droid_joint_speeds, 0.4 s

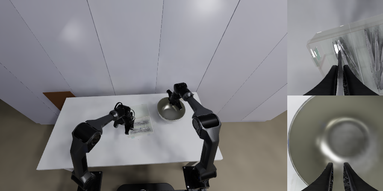R joints 11 114 -97 -1 66 75, 441 -223 144, 18 4 -98, -89 -43 -18, 13. L joints -33 113 -76 -10 56 -110, 297 75 74, -10 -15 -98, 99 -15 -7, 6. Camera -85 -7 913, 62 -1 -78, -4 -100 -1

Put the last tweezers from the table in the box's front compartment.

[0.00, 0.00, 0.00, 0.00, 0.00, 0.00, 0.88, -0.04, 0.03, 0.01, 0.00, -0.01, -0.23, 1.00]
